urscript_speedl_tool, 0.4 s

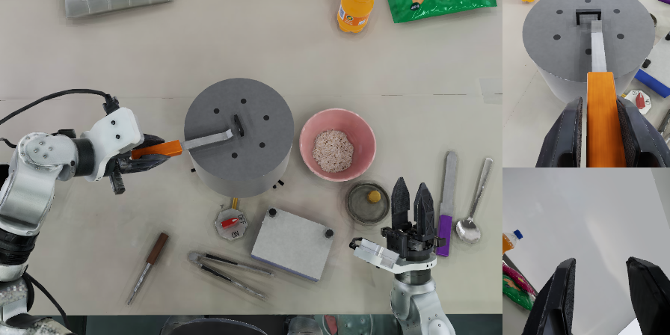R 224 709 186, -8 -49 87, 43 -80 -41, 36. L -130 716 242, 76 60 27, 35 -2 -94, 20. Camera 923, 0 96 29, 100 0 0

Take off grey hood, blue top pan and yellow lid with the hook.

speedl(in_tool([-0.109, -0.019, -0.049, 0.14, -0.60, 0.38]), a=5) # right
rq_move(140) # right
speedl(in_tool([-0.001, 0.002, 0.004, -0.01, -0.01, 0.00]), a=5) # left
rq_move(255) # left
